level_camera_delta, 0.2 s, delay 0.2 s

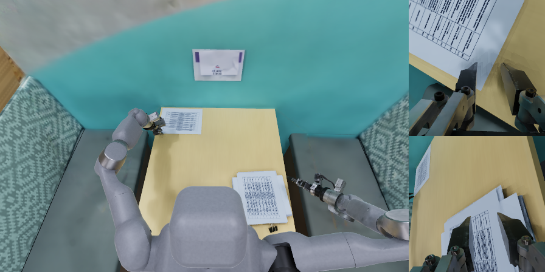R 422 1097 473, -58 50 64, 67 74 3, 29. L -293 1177 831, 24 91 34, 36 24 -90, 25. Camera 1198, -2 83 56, 100 2 0

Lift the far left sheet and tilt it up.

R500500500500500500501 L501514502500501500475
